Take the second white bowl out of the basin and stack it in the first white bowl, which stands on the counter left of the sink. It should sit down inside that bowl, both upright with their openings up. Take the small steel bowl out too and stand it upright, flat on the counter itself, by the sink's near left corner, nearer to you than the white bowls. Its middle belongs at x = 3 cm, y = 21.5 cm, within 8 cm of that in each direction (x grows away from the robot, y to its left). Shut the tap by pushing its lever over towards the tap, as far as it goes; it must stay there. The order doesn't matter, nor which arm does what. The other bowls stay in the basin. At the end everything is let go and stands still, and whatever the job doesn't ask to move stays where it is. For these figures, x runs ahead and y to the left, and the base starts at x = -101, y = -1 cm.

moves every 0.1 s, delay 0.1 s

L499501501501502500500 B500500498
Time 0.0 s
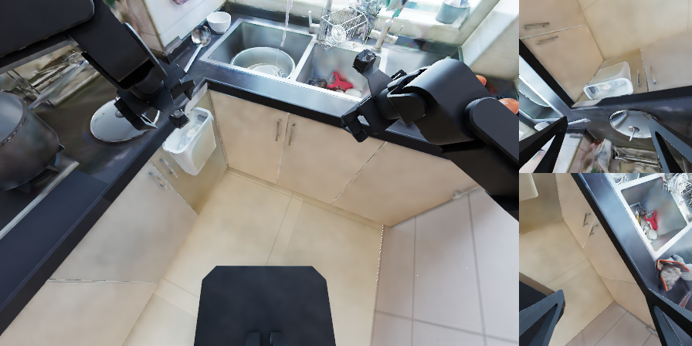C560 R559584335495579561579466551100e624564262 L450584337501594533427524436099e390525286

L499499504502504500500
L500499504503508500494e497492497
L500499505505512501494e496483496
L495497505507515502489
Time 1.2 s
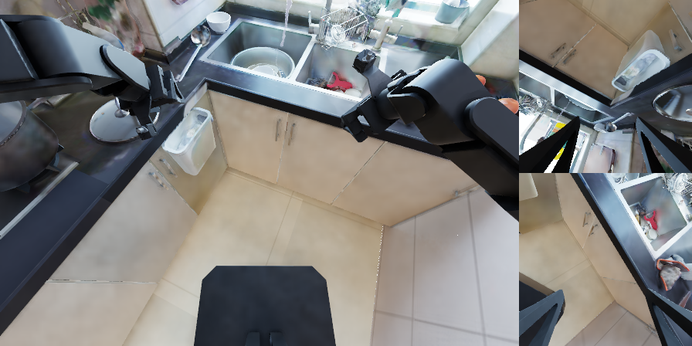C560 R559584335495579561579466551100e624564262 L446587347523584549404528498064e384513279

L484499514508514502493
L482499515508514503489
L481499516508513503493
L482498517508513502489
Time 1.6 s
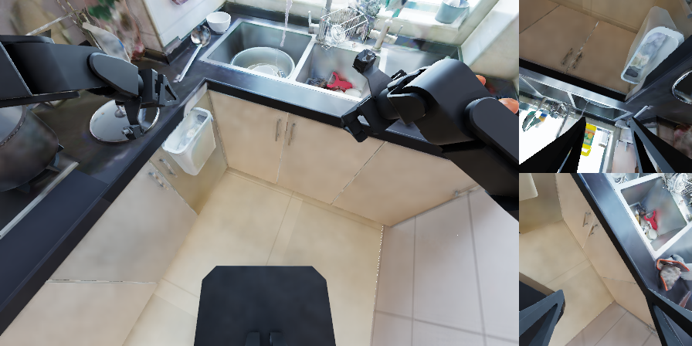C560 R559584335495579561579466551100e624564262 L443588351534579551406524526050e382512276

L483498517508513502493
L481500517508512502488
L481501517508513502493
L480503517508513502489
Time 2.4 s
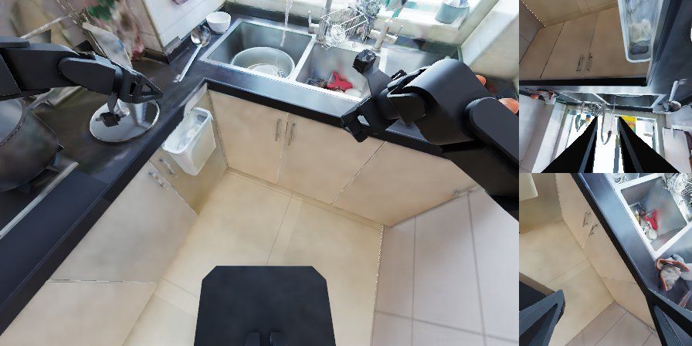C560 R559584335495579561579466551100e625564262 L435588359555570545430509570020e384514278

L489504518507512502493
L490503515504506501500
L493501512504506501495
L496500509505508501495
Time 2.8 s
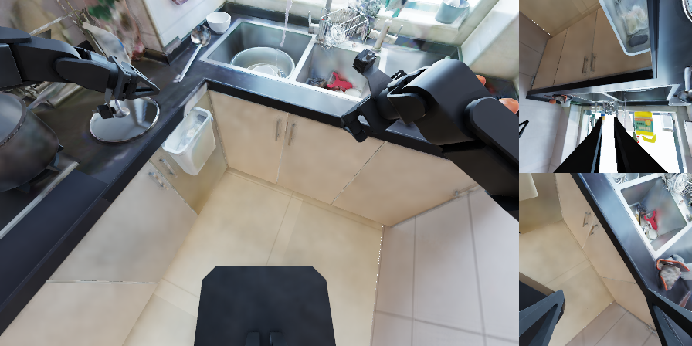C560 R559584335495579561579466551100e625564262 L432589363560569541442502581011e387515283

L497500511504508500500
L498500509503505500500
L498500511503503500500
L499499508503506500500
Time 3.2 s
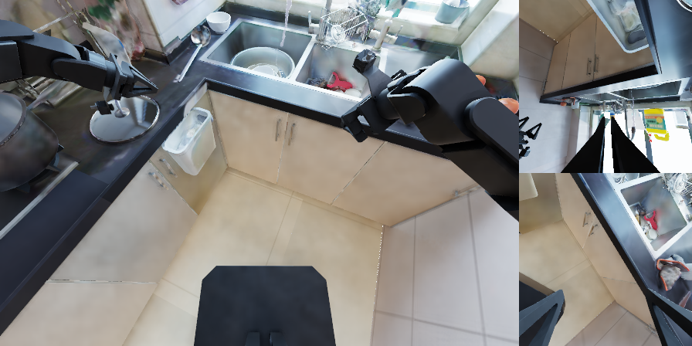C560 R559584335495579561579466551100e625564262 L430590365563568538450499586007e390516286

L500499509503505500500
L501497509503503500500
L501498505
L502498504
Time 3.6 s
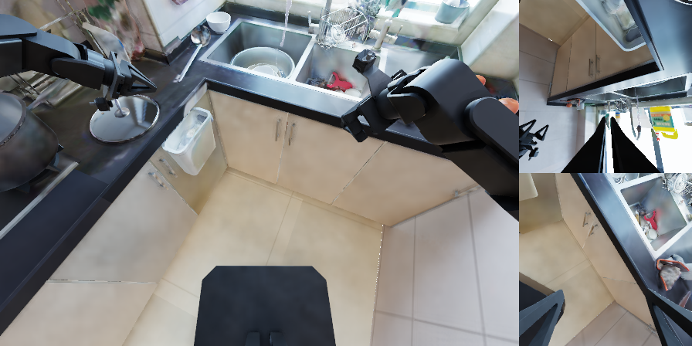C560 R559584335495579561579466551100e625564262 L429590367564567536454496589007e392517288

L504498503
L505498502
L505498502
L504499502
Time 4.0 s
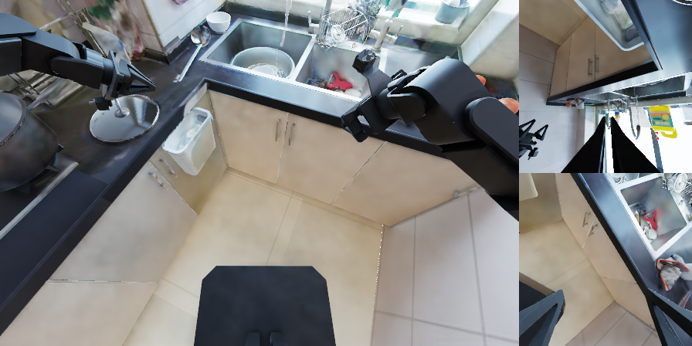C560 R559584335495579561579466551100e625564262 L430590367565567537454496589007e393517288

L502500501
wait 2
B505501498
B510502496
B515502494
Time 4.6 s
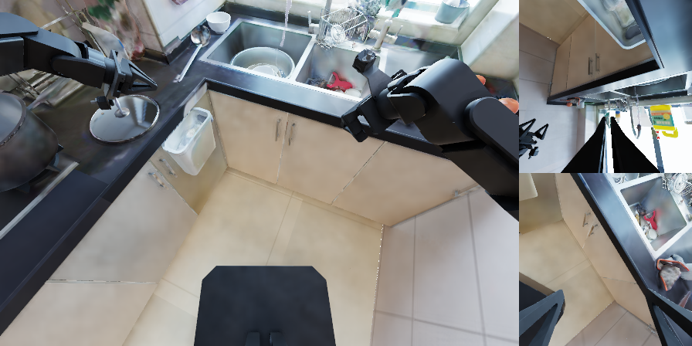C560 R559584335495579561579466551100e625564262 L430590367565567536455496589007e393517289

B519503493
B520504492
B521504492
B520504492
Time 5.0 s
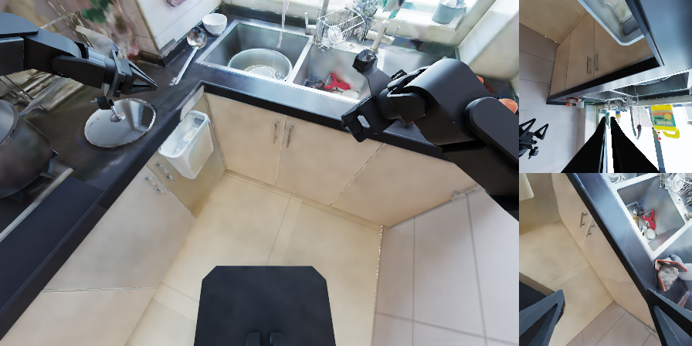C560 R559584335495579561579466551100e625564262 L430590367565567536455496589007e393517289

B520504492
B520504492
B520504492
B520504492
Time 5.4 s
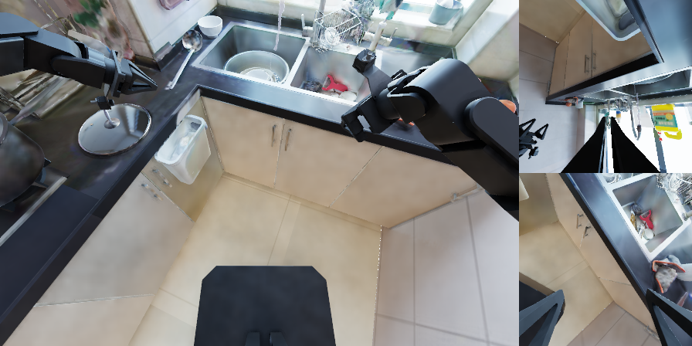C560 R559584335495579561579466551100e625564262 L430590367565567536455496589007e393517289

B520504492
B520504492
B520504492
B520504492
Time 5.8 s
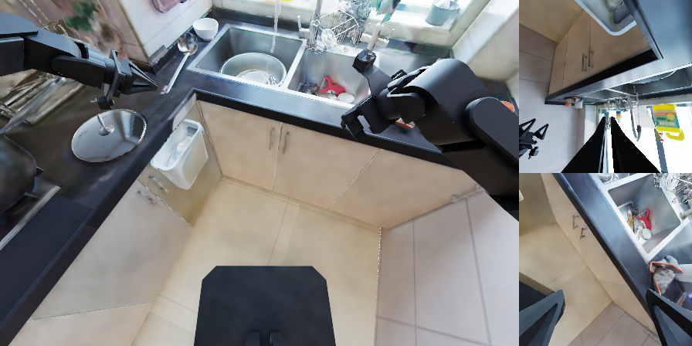C560 R559584335495579561579466551100e625564262 L430590367565567536455496589007e393517289

B520504492
B521504492
B521504492
B520504492
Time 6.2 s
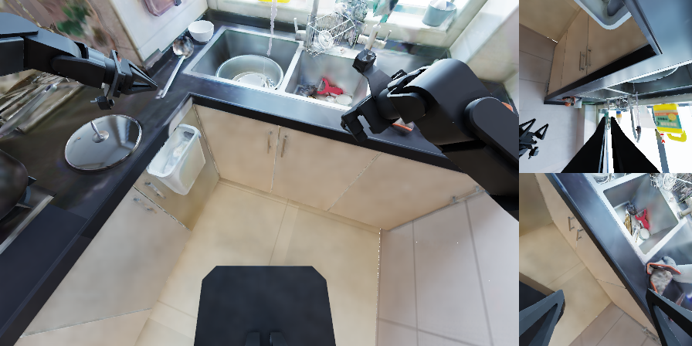C560 R559584335495579561579466551100e625564262 L430590367565567536455496589007e393517289

B520504492
B520504492
B520504492
B520504492
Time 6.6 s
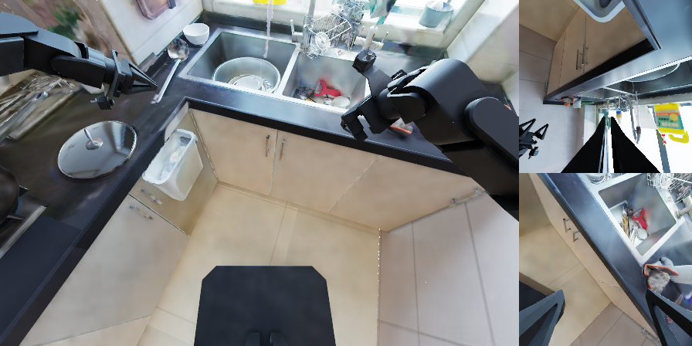C560 R559584335495579561579466551100e625564262 L430590367565567536455496589007e393517289

B520504493
B520504493
B520504492
B520504492
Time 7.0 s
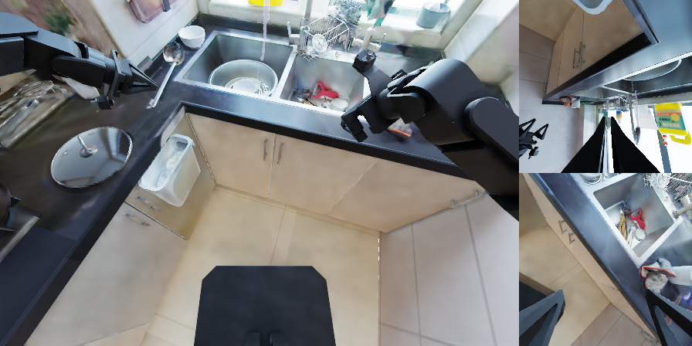C560 R559584335495579561579466551100e625564262 L430590367565567536455496589007e393517289

B520504492
B520504492
B520504492
B520504492
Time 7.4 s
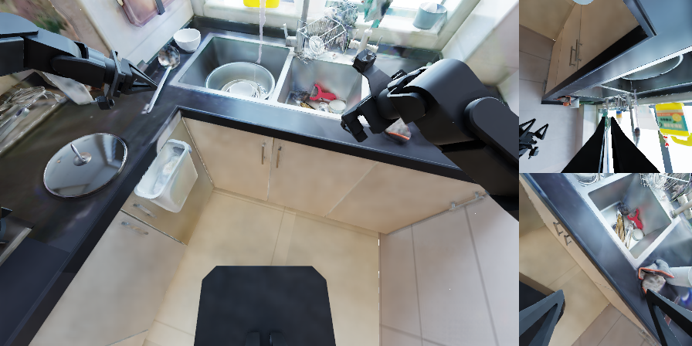C560 R559584335495579561579466551100e625564262 L430590367565567536455496589007e393517289

B520504492
B520504492
B520504492
B520504492
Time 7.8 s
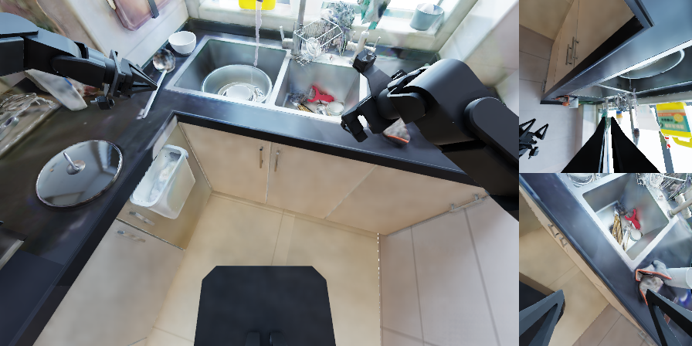C560 R559584335495579561579466551100e625564262 L430590367565567536455496589007e393517289

B520504492
B520504492
B520504492
B520504493
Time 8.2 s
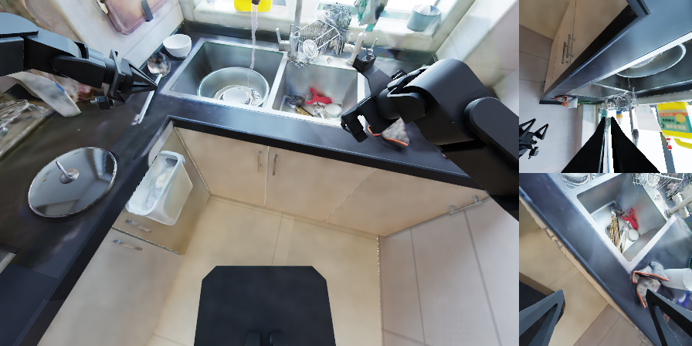C560 R559584335495579561579466551100e625564262 L430590367565567536455496589007e393517289

B520504492
B520504492
B520504492
B520504492
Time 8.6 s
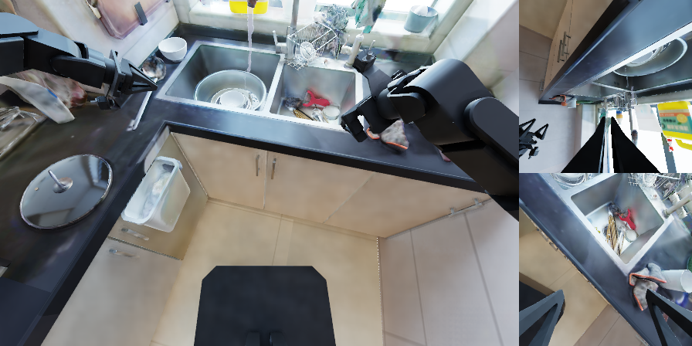C560 R559584335495579561579466551100e624564262 L430590367565567536455496589007e393517289

B520504492
B520504492
B520504492
B520504492
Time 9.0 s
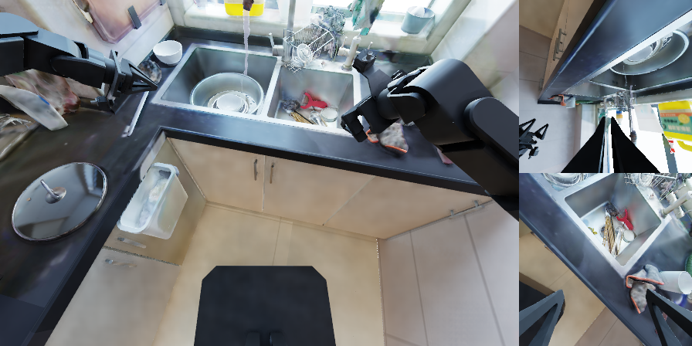C560 R559584335495579561579466551100e625564262 L430590367565567536455496589007e393517289

B520504492
B520504492
B520503492
B520503493
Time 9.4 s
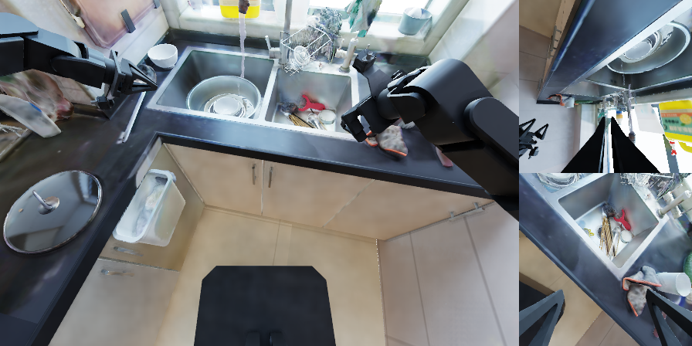C560 R559584335495579561579466551100e624564262 L430590367565567536455496589007e393517289

B520503493
B521503492
B521503492
B521503492
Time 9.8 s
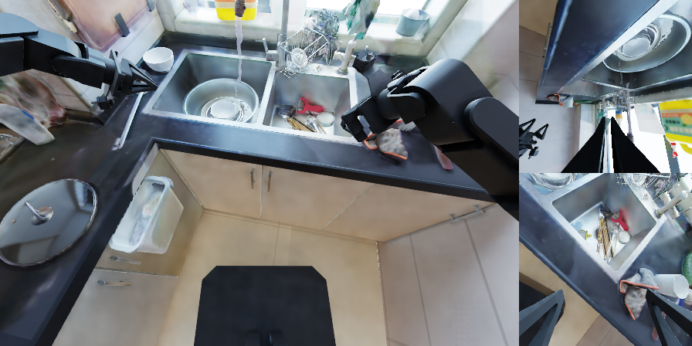C560 R559584335495579561579466551100e625564262 L430590367565567536455496589007e393517289

B521502492
B520502492
B520502492
B520502492
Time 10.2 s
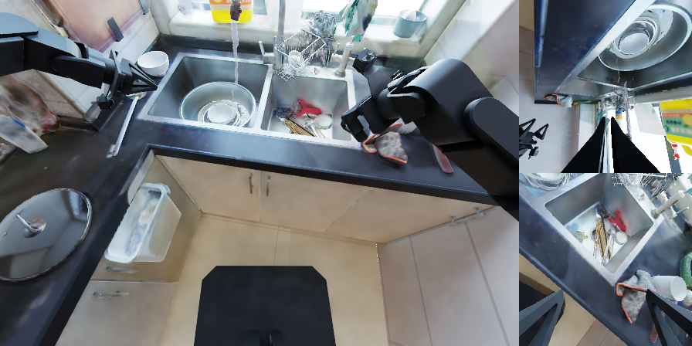C560 R559584335495579561579466551100e625564262 L430590367565567536455496589007e393517289

B520502492
B520502492
B520502492
B520502492
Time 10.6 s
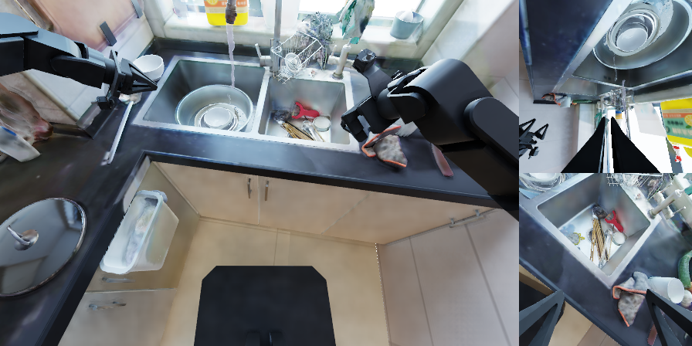C560 R559584335495579561579466551100e625564262 L430590367565567536455496589007e393517289

B521502492
B521502492
B521502492
B521502492
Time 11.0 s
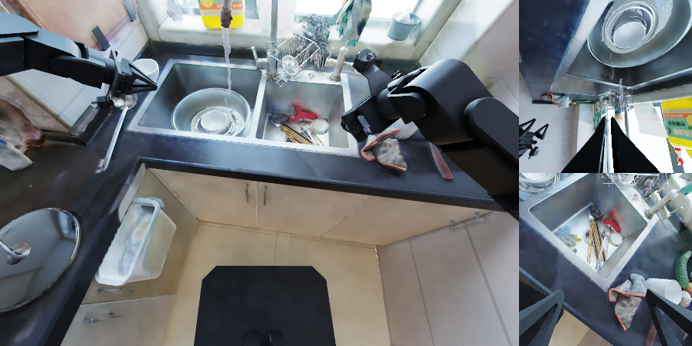C560 R559584335495579561579466551100e625564262 L430590367565567536455496589007e393517289

B520502493
B520502492
B520502492
B520502492
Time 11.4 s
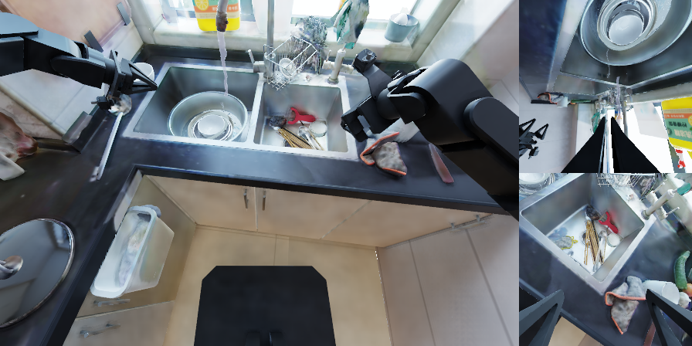C560 R559584335495579561579466551100e625564262 L430590367565567536455496589007e393517289

B521502492
B521502492
B521502492
B521502492
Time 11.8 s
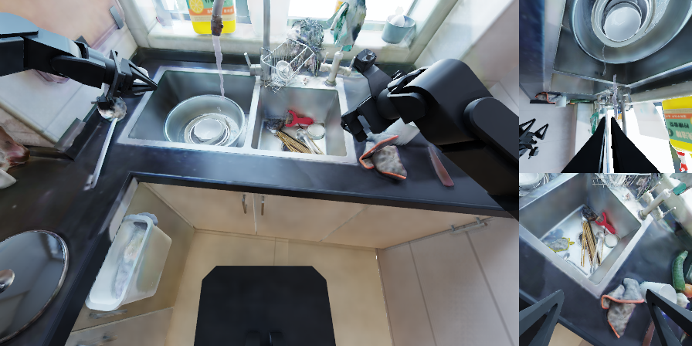C560 R559584335495579561579466551100e625564262 L430590367565567536455496589007e393517289

B520502492
B520502492
B520502492
B520502492
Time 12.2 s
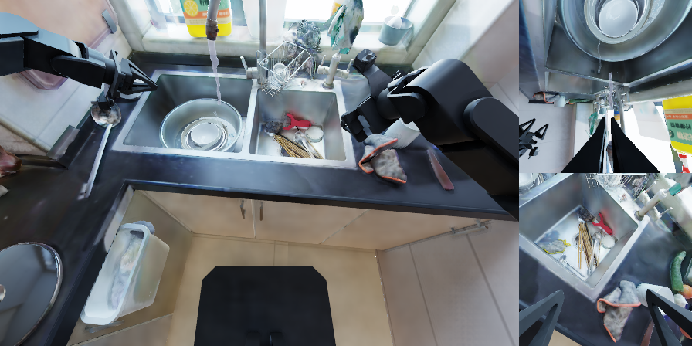C560 R559584335495579561579466551100e625564262 L430590367565567536455496589007e393517289

B521502492
B521502492
B521502492
B521502493
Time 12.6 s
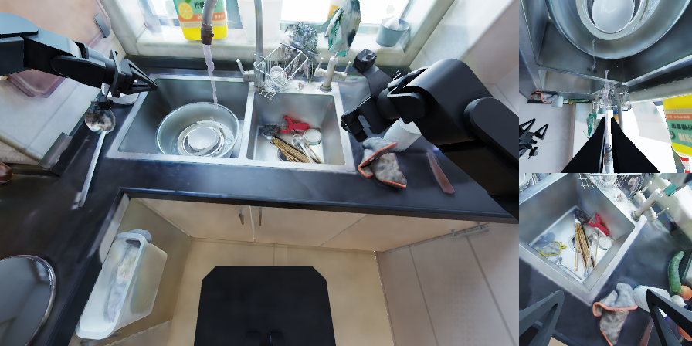C560 R559584335495579561579466551100e625564262 L430590367565567536455496589007e393517289

B520502493
B520503492
B520503492
B520503492
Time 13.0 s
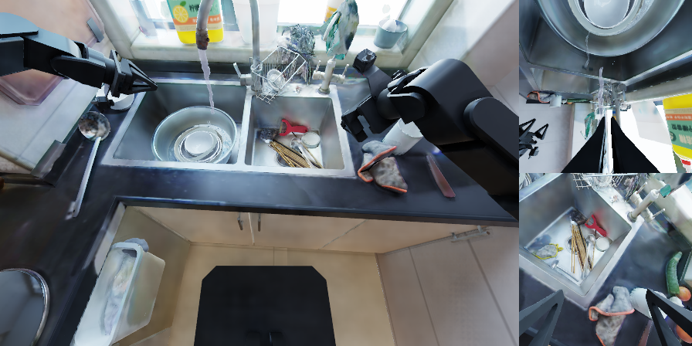C560 R559584335495579561579466551100e625564262 L430590367565567536455496589007e393517289

B521502492
B521502492
B521502492
B521502492
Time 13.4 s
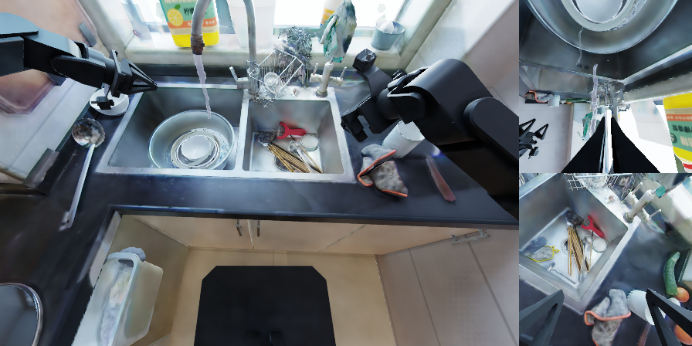C560 R559584335495579561579466551100e625564262 L430590367565567536455496589007e393517289

B520502492
B520502492
B520502492
B520502492
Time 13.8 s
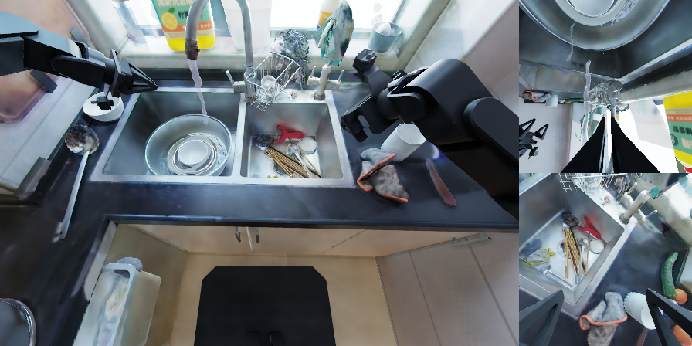C560 R559584335495579561579466551100e625564262 L430590367565567536455496589007e393517289

B521502492
B521502492
B521502492
B516502495
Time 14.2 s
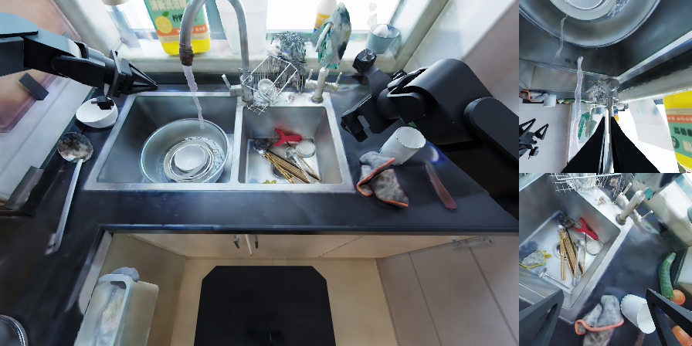C560 R559584335495579561579466551100e624564261 L430590367565567536455496589007e393517288

B511501497
B506500499
hold
hold
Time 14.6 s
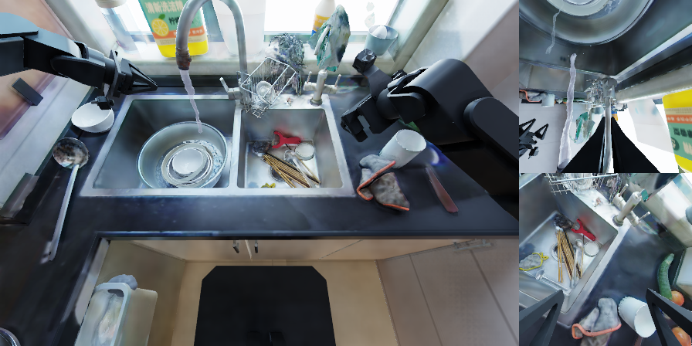C560 R559584335495579561579466551100e624564262 L430590367565567536455496589007e394517289

hold
L507505508
L515511516
L523517524
L527519526
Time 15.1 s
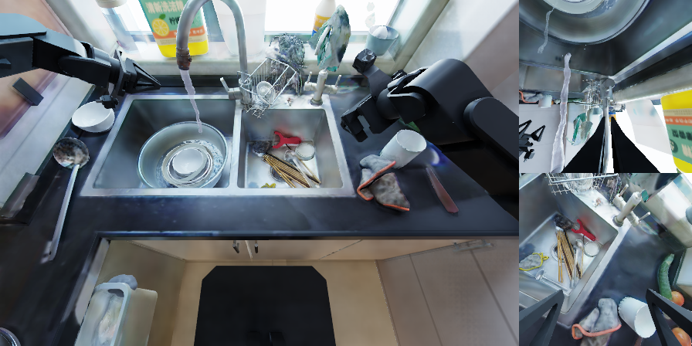C560 R559584335495579561579466551100e625564262 L435593372566566536455496589007e399520293

L523518527
L520518527500498501493
L519519526500498501493
L520517525
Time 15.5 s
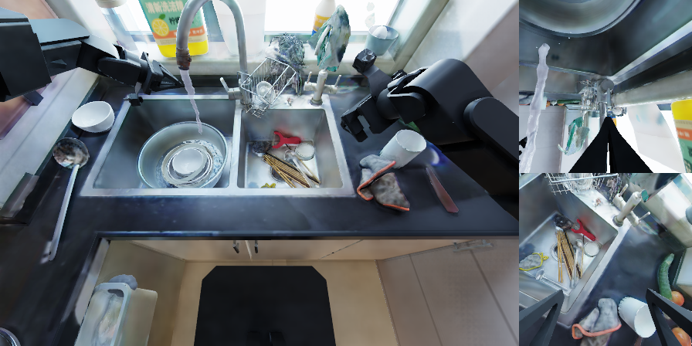C560 R559584335495579561579466551100e625564262 L445599381567565536455497589000e415527303

L522517524
L523503523501498502500
L511501516501497503500e523508507
Re500504502 L500507508e518512504
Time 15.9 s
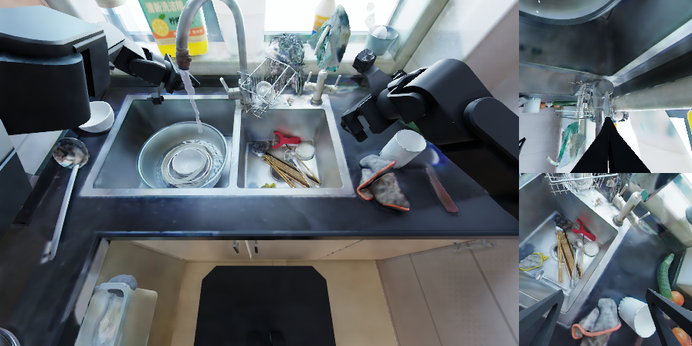C560 R559584335495579561579466551100e624564262 L454605387562571533459494591000e433533310

L506491512503495492500
R498502501e500508504 L501508507501498503500e513511503
R501509497e500513501 L507510502
R500508497 L505513500
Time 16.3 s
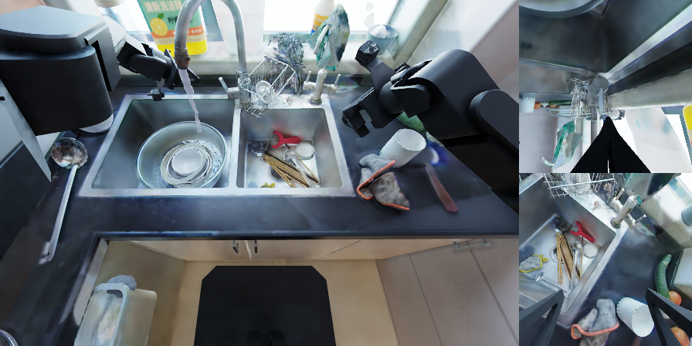C560 R560581335496579561579466550100e625563263 L454601389565566537454496589000e437534311

R499507499e500511500 L516515505e510515502
R499506498 L531510506
R498504499 L529511503e514513503
R498504498 L523510499499503497500
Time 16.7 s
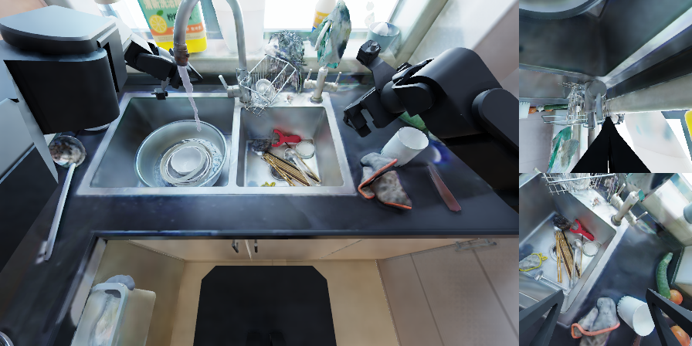C560 R560580335496579561579466550100e625563263 L460601392564566539452495587000e440534311

R498503499 L508512499e504511500
R498505499 L513510503
R499508499 L524506505
R499507498 L524505502
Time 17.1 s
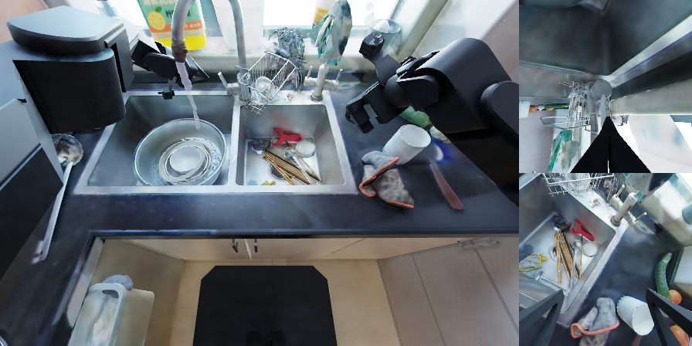C560 R560577335495579561579465550100e625562264 L461602393563567539451494587000e442534312

R499505498 L521503499500503498500
R499505499 L515504501
R499504499 L517503502
R499503498 L522501502
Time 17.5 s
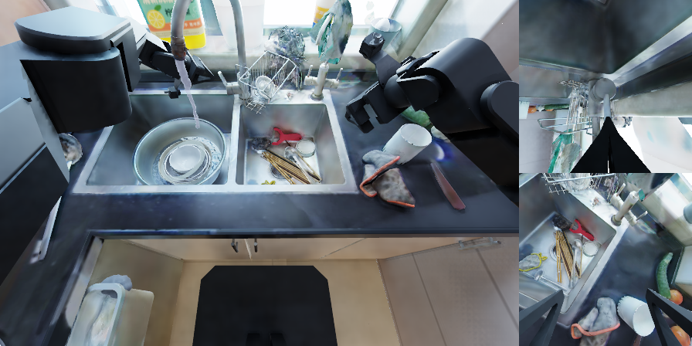C560 R560577335496579561579466550100e625562264 L465602393563567539452494588000e443534312

R499503498 L525501501
R499503498 L522501501
R499502499 L519498501
R499502500 L515501501e509505501
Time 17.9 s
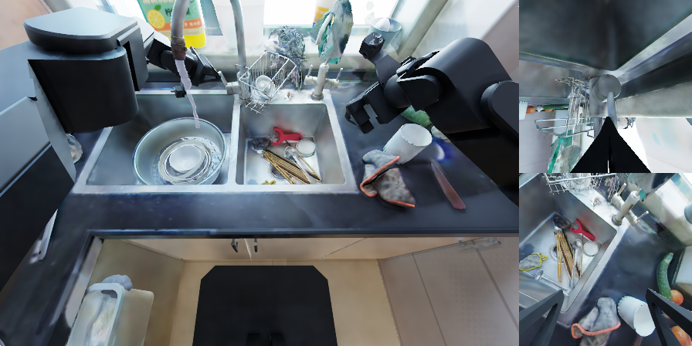C560 R560577335495579561579466551100e625562264 L471602393564567538453495588000e445534312

L513501501
L509504500500502502500
L511501501
L515498501
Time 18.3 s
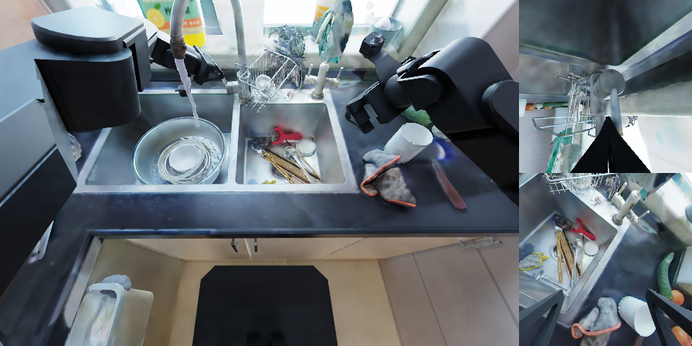C560 R560577335495579561579466551100e625562264 L473601394565566539452495588000e447535312

L514501501
L512500500
L510501501
R500504499 L509500500
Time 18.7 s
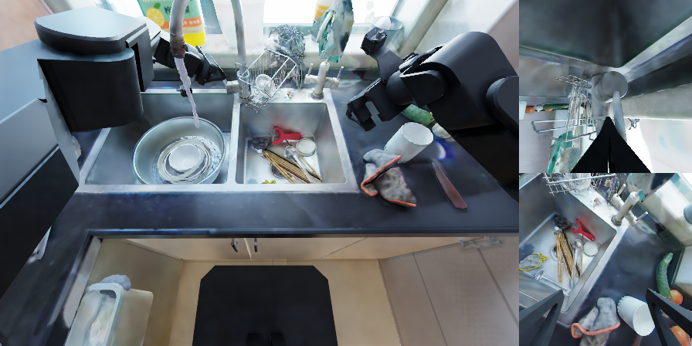C560 R560576335495579561579466551100e625561264 L474601394564567538453495588000e447534312

R500503499 L509499500
R500503499 L508498500
R500503499 L508498500
R500503499 L508499500
R500502499 L507499501
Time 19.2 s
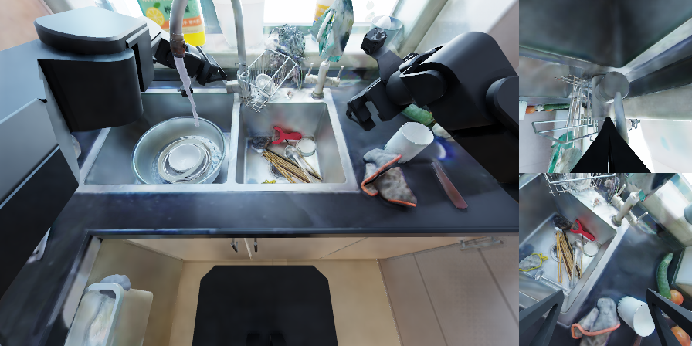C560 R560576335495579561579466551100e625562264 L475601394564567538453495588000e447535312

R500502499 L505499501
R500503499 L502499501
R500503500
R500503499
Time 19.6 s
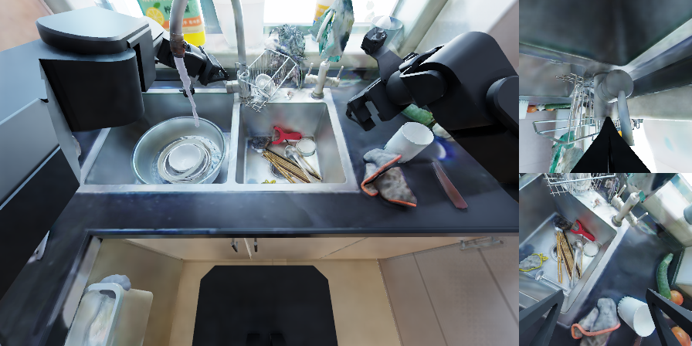C560 R559576335495579561579466551100e625562264 L476601394565566537454495588000e448535312

R500503499
R500503499
R500502500
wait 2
L492501499
L484501497
